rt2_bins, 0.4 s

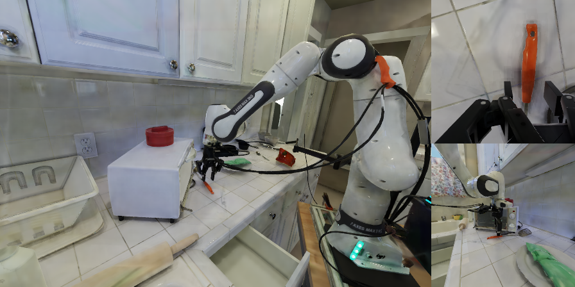R 576 -50 42, 5 5 -100, 67 74 7, 42. Camera 326 628 448, 30 -90 -30, -94 -33 6

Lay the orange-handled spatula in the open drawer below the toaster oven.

0 129 129 116 128 128 128 132
